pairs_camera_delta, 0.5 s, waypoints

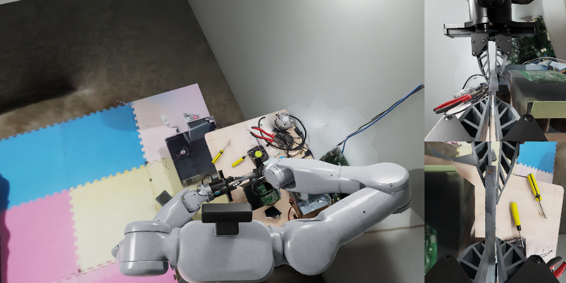R 187 142 1174, -26 10 96, -36 -93 -1, 4. L 136 162 1175, 91 -35 21, 36 93 1, 4. Camera 1268, 2 -40 -92

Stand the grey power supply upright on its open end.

R: position x=+0 y=+7 z=-24 rotation rx=+12.2 ry=-3.4 rz=+5.4 grip=-4 | L: position x=+0 y=+1 z=-24 rotation rx=+12.2 ry=-2.6 rz=+5.5 grip=-4
